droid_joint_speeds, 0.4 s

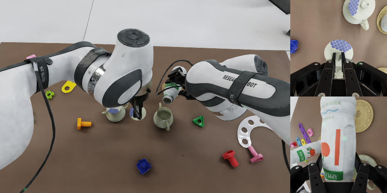R joints 9 9 16 -125 55 158 11, 583 -96 134, 32 54 -78, -42 -66 -63, 65. L joints -43 10 1 -109 0 119 -132, 470 36 147, 0 0 -100, 100 6 0, 13. Camera 167 0 762, 51 2 -86, 4 -100 0

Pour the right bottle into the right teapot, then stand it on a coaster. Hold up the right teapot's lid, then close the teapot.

[0.14, 0.06, 0.01, -0.09, -0.30, 0.45, -0.11, 0.72, 0.00, 0.00, 0.00, 0.00, 0.00, 0.00, 0.00, 1.00]
